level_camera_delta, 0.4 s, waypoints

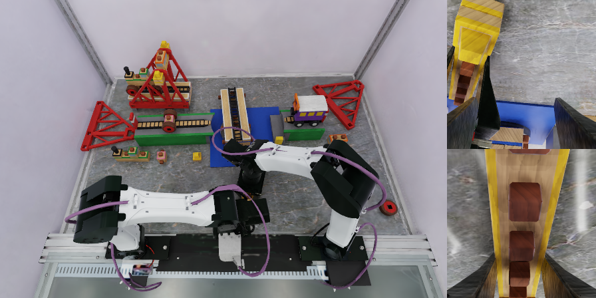R 55 834 277, -1 100 0, 96 1 -28, 31. L 1 766 214, 8 98 17, -100 9 -5, 55. Camera 850, -3 87 49, 100 3 0

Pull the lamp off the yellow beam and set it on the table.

R503502498499499499486 L519504495502525508501
